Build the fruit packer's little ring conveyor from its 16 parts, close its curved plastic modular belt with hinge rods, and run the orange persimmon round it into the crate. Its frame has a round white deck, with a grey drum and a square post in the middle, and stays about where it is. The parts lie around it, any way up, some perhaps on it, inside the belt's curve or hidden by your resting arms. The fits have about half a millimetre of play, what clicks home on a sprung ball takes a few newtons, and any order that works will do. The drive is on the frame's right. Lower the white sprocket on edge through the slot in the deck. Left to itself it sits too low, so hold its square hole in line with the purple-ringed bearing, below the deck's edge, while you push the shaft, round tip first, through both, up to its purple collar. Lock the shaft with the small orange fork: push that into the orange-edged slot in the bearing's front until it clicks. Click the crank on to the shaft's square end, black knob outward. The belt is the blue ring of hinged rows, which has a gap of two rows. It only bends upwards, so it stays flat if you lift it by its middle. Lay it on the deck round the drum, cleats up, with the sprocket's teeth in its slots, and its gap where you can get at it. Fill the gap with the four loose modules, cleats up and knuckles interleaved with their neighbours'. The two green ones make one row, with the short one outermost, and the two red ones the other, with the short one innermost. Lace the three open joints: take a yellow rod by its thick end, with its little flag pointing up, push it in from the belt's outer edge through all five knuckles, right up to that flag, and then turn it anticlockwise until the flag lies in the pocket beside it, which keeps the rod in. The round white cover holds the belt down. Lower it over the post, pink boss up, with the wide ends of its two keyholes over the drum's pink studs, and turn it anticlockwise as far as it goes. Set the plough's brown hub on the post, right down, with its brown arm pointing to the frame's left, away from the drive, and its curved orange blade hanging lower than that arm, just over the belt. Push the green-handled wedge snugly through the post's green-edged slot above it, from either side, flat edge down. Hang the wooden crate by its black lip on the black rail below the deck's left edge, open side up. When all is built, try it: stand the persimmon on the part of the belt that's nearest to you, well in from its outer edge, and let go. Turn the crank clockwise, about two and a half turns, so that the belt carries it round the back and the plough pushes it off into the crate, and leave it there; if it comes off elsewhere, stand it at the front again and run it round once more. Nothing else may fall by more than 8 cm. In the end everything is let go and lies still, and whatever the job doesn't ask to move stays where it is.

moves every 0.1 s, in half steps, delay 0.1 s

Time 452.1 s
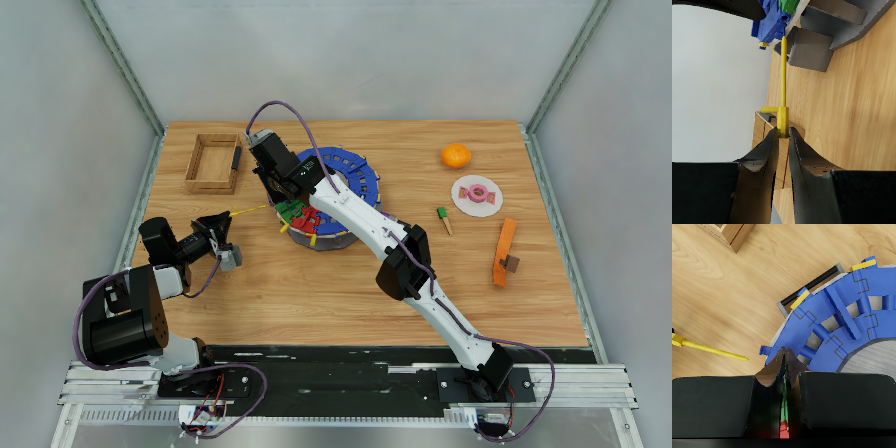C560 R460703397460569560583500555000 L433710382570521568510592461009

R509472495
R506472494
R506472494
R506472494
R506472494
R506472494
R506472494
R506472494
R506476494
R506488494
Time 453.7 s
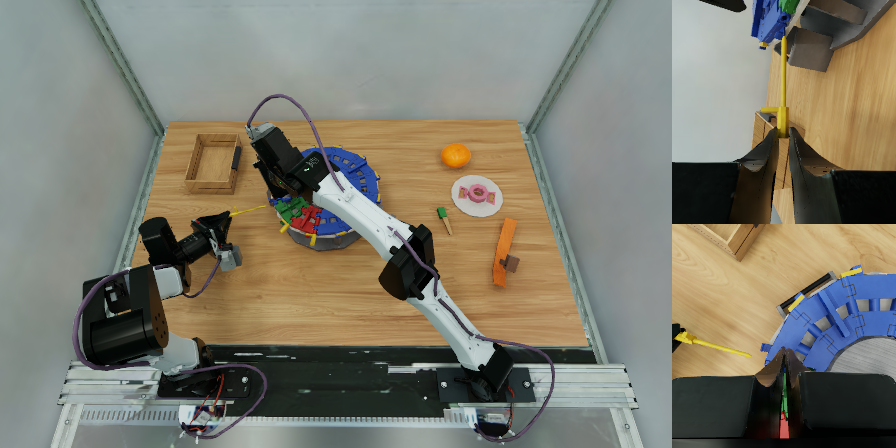C560 R461699397459568561583500555001 L433710382570521568510592461009

R532496463499486498521 L505500493501494497491
R533468457506480506512 L506502490501492497491
R536458458509476511524 L506508487498492497491
R535458461513474514515 L506512487496494498491
R533474465512474512522 L507512491
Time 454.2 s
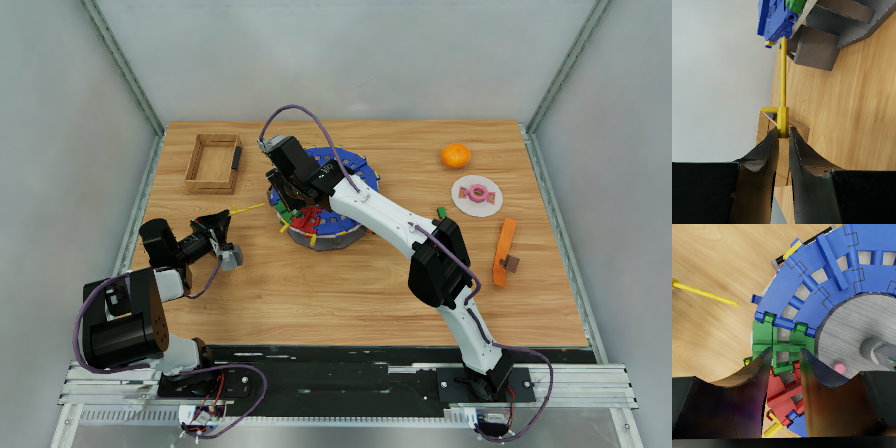C560 R472697386456571555578500562036 L433709382568520570511592463009

R530492468507474508513 L505512493
R521504476506476506509 L507512491
R515508482505480504512 L507512491
R513510483504482502512 L508512490
R510508485502484503509 L508512490
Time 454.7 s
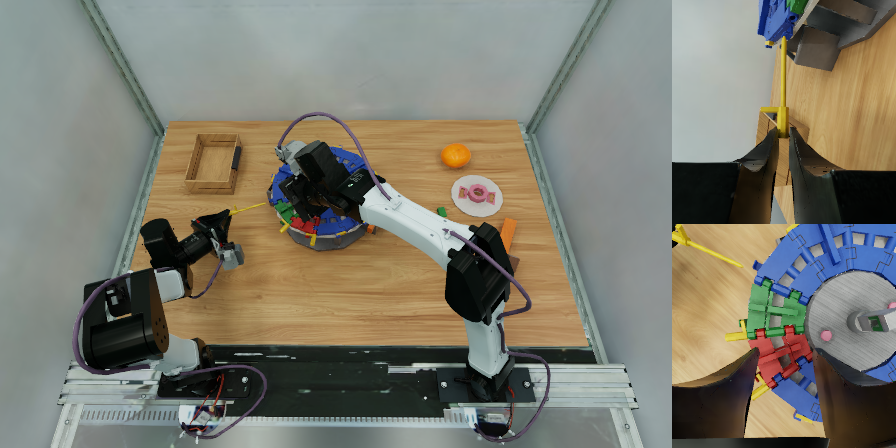C560 R479696380449568552571500570059 L434709382568520571511592463009

R508506486502486503500 L508512490
R507508489502488503500 L507512491
R507510489501490502500 L507514491
R505510488501490502500 L507514491
R500510493500492500500 L509514492
